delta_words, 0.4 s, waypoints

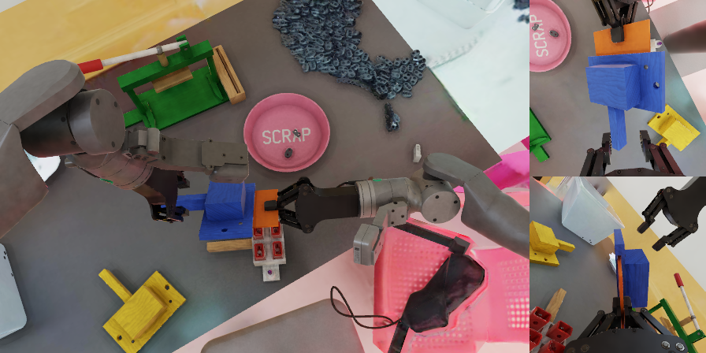R -32 689 180, -100 1 -7, -6 -76 65, 3. L -153 619 180, 18 98 1, 3 0 -100, 35. Camera 855, -5 95 32, 100 6 0

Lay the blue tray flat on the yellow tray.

R right 1 up 2 away 1 tipaway 37 tipleft 4 close 3 L left 3 down 1 away 1 tipaway 0 open 1
